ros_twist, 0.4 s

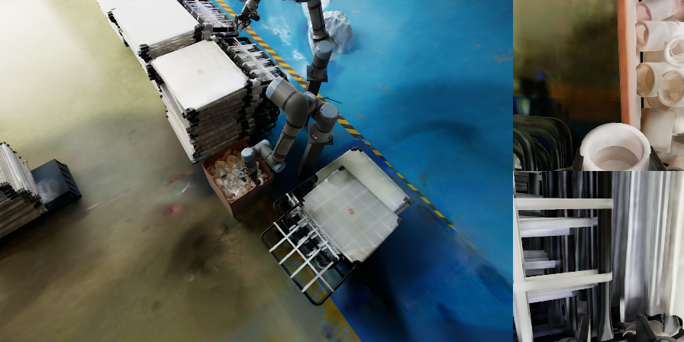R 619 -364 881, 52 24 -82, 63 54 56, 39. L 420 609 441, -17 15 -97, 59 -77 -22, 48. Camera 388 1268 1934, 2 -45 -89, -100 -7 2

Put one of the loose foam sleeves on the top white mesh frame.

right_twist: {linear: {x: 0.000, y: 0.000, z: 0.000}, angular: {x: 0.00, y: 0.00, z: 0.00}}
right_gripper: {position: 0.038}
left_twist: {linear: {x: -0.285, y: 0.063, z: 0.035}, angular: {x: -0.15, y: 0.05, z: 0.02}}
left_gripper: {position: 0.047}
